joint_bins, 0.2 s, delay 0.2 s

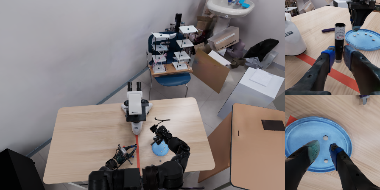R joints 43 29 -67 54 53 6 -62, 301 -171 37, 0 1 -100, 54 -84 0, 18. L joints -14 -14 45 28 4 -22 -66, 263 11 80, 54 -84 0, -84 -54 0, 12. Camera -114 -37 1285, 56 -3 -83, -9 -100 -2

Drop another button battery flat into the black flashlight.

128 127 128 126 128 129 129 53 128 128 128 128 128 128 128 0
